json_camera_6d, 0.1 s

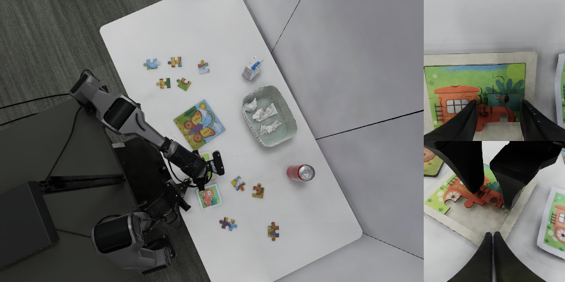R -92 159 1004, 60 -47 65, 68 73 -9, 0. L -43 117 1004, 4 19 98, 18 96 -19, 38. Camera 1032, 1 -12 -99
{"right": {"position": [-0.092, 0.159, 1.004], "rotation": [0.428, -0.494, -0.757, 0.676, 0.731, -0.095], "gripper": 0.000}, "left": {"position": [-0.043, 0.117, 1.004], "rotation": [0.982, -0.187, -0.008, 0.182, 0.964, -0.194], "gripper": 0.038}}

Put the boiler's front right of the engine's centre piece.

{"right": {"position": [-0.092, 0.162, 1.008], "rotation": [0.445, -0.502, -0.741, 0.669, 0.737, -0.097], "gripper": 0.000}, "left": {"position": [-0.047, 0.113, 0.997], "rotation": [0.982, -0.187, -0.003, 0.184, 0.969, -0.167], "gripper": 0.035}}
